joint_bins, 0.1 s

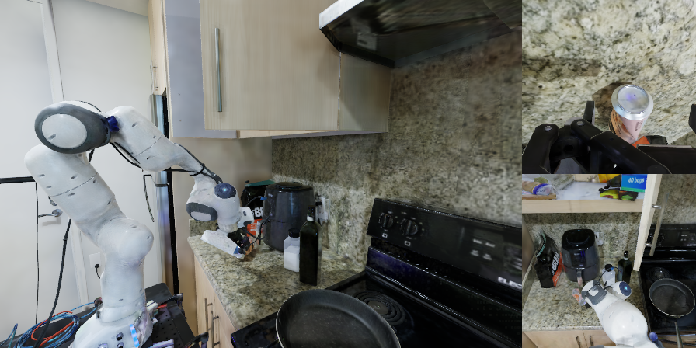R joints 18 -28 -29 -166 39 153 -69, 396 3 115, 33 43 -84, -44 86 26, 88. Camera -45 -742 539, 62 78 -13, 78 -62 -1

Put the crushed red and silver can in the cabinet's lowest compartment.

136 134 127 132 136 131 126 254
